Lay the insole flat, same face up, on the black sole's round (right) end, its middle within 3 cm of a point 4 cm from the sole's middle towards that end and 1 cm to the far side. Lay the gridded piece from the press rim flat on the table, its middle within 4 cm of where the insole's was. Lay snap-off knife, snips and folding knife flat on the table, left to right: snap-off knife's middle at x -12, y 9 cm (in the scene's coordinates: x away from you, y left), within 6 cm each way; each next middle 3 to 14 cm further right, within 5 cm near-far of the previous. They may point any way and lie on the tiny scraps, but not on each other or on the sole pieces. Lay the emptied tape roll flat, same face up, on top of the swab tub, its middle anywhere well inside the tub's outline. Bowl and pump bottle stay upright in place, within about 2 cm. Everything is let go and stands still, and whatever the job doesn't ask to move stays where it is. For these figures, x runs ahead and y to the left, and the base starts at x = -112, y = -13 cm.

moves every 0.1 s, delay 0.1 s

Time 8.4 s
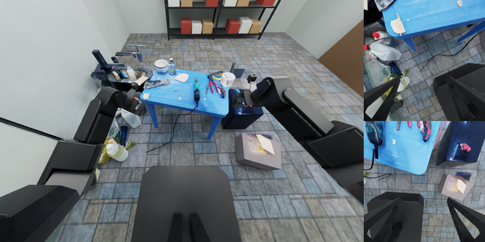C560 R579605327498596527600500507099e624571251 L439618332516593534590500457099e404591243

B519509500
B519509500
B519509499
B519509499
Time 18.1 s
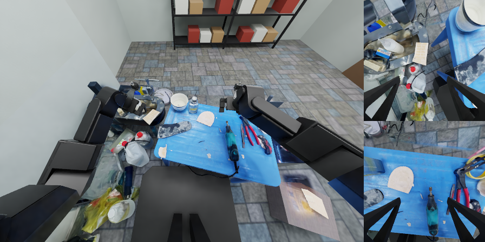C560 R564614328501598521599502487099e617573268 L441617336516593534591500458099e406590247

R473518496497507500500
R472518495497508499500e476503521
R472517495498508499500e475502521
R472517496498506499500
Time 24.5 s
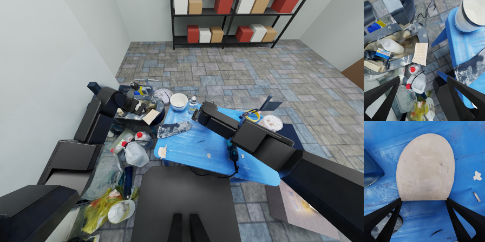C560 R535642327503600509589501455092e585586280 L441617336516593534591500458099e406590247

R499481497500499500505
R498474499
R501469506503498499500
R502480505503498499500
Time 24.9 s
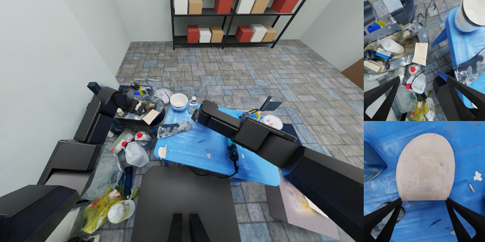C560 R534638324503600507589501454092e586583282 L441617336516593534591500458099e406590247

R501492503
R502498500
R503499499
R503499499
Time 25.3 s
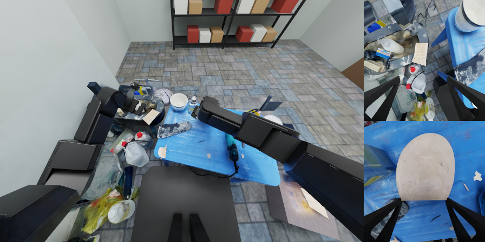C560 R534633326503600509589502454092e587580285 L441617336516593534591500458099e406590247

R503499500
R502499500
hold
hold
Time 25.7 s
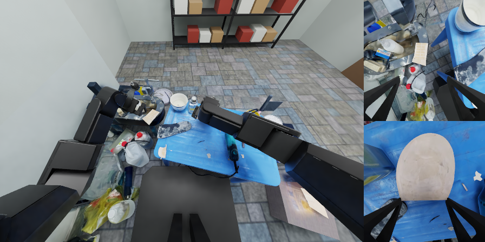C560 R534633325503600509589501455092e588580285 L441617336516593534591500458099e406590247

hold
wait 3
R491495495500498500500
R482489489500495500500
R475493484498488501500
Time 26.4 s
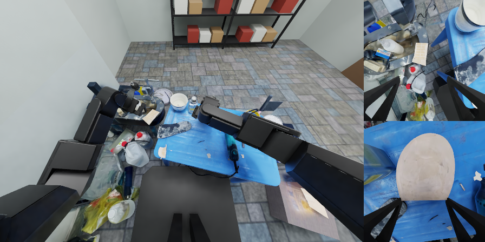C560 R534631325505599510590500456092e588580285 L441617336516593534591500458099e406590247

R471496485499482501500
R472497486500480501500
R472496488501481501500
R471497485499481501500e490490511
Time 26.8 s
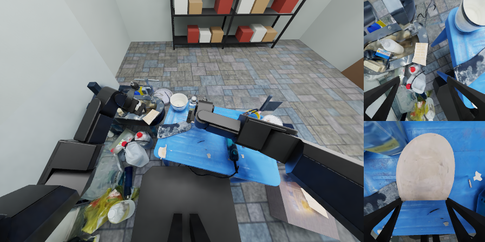C560 R526631319503599510598499479092e585579286 L441617336516593534591500458099e406590247

R471497485499480501500e490486514
R473493490502480501500
R472495487501481502500
R472499483499480501500
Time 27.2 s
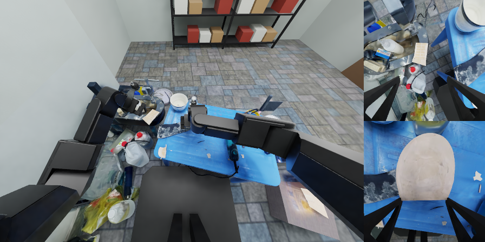C560 R517630314500599511600499506092e583576290 L441617336516593534591500458099e406590247

R473499485499480501500e486485514
R477499489500481501500e488480517
R481495496502480500500
R485504494500489500500
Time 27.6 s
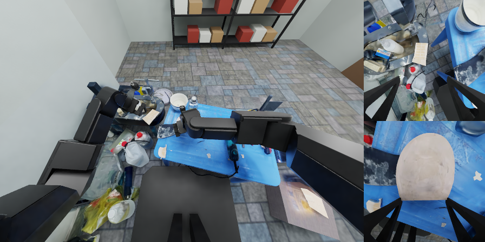C560 R508631308497599510594500534092e579573294 L441617336516593534591500458099e406590247

R488511493499497500500
R489512494
R493513494e490500500
R494511494e491498501
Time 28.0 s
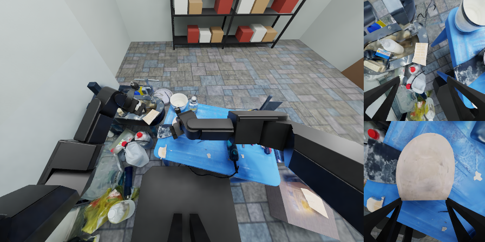C560 R505634307495599510591500540092e577573295 L441617336516593534591500458099e406590247

R495505498
R495502503
R497505502
R497506501
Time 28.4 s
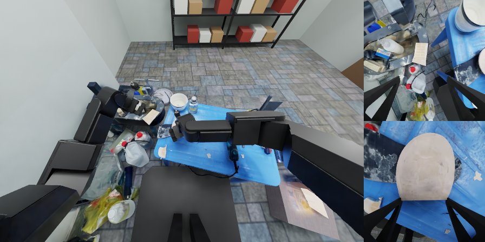C560 R504636305496599509591500541092e575573295 L441617336516593534591500458099e406590247

R497505501
R496506499
R496505498499500501514
R496503498499500501508
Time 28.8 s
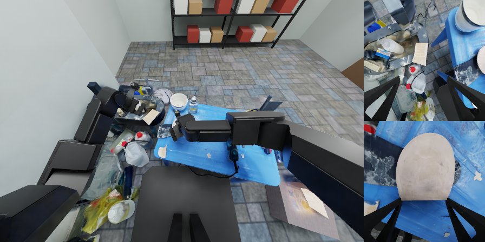C560 R504638306496599510591499541093e575574295 L441617336516593534591500458099e406590247

R497501499499501500506e496497501
R497501500e496496501
R496500499
R497499501
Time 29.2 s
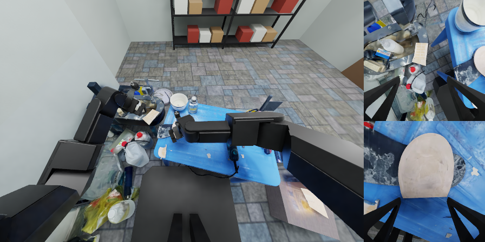C560 R504639305496600509591500541098e575574294 L441617336516593534591500458099e406590247

hold
hold
hold
hold
hold
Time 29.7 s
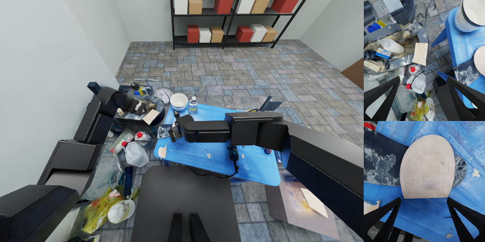C560 R503639305496600509591500541098e574574295 L441617336516593534591500458099e406590247

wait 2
R501491498 L498513505500503500500
R502482497 L497525511499505501500
R507476498501499501500 L494535512496504502500
R514477499502500502500 L493535513497504502500e493487517
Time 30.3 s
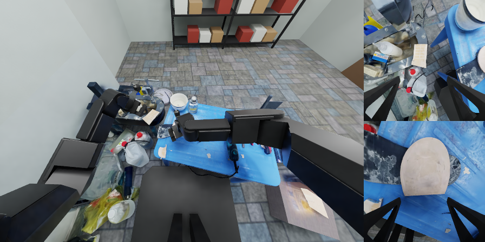C560 R504635305497600509592499540098e575572296 L441623339518592534588500453099e406589249

R528485501502502501495 L495535512497505501494e494488518
R535489504502502501495 L492536509496506503494
R536489506502503501490 L492535511497501502500
R535486508503504501494e535486495 L497536511497499501500
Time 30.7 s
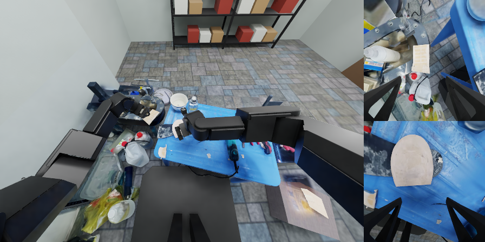C560 R514630305497599510593499538093e584568296 L440635344520593532585500447093e406586255

R532484509503503502492e534485495 L505537510
R533485507502503502495 L511537509
R534487507502504502492 L510537508
R534488506502504502495 L509536508
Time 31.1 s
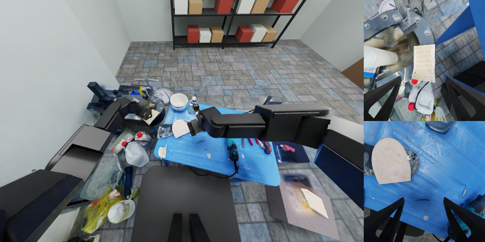C560 R527626309497599514594498533082e598563293 L441649349519593531585500447093e410586261

R534488506502504501493 L506523504
R534488505502504501495 L504510500
R533487505502504502492 L502502500
R534487506502504502495 L503500502
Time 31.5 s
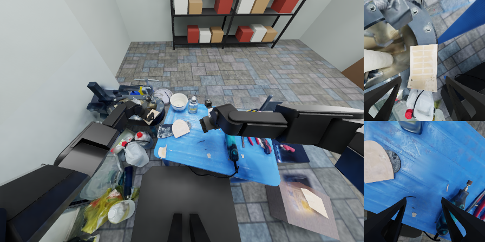C560 R541622311497599516596498529073e610558288 L442656350519594530585499448093e413586265

R535488506502504501493 L503500502
R535488505502504501495 L504500502
R534488505502504501492 L504500501
R535488505502505501495 L503500500
